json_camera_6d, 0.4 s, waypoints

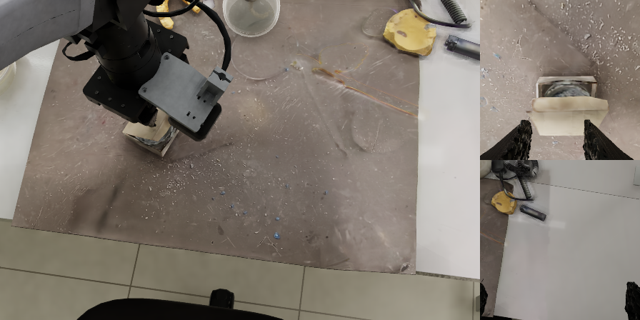R 362 -125 475, 0 -14 99, 100 -2 -1, 94. L -95 -61 720, 11 38 92, -51 82 -27, 37. Camera 715, -2 -35 -94
{"right": {"position": [0.362, -0.125, 0.475], "rotation": [-0.018, -0.989, -0.145, 1.000, -0.018, -0.005], "gripper": 0.094}, "left": {"position": [-0.095, -0.061, 0.720], "rotation": [0.853, 0.437, -0.285, -0.510, 0.815, -0.275], "gripper": 0.037}}

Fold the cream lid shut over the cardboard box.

{"right": {"position": [0.362, -0.125, 0.475], "rotation": [-0.018, -0.989, -0.145, 1.000, -0.018, -0.005], "gripper": 0.094}, "left": {"position": [-0.089, -0.056, 0.720], "rotation": [0.864, 0.421, -0.276, -0.493, 0.818, -0.296], "gripper": 0.037}}
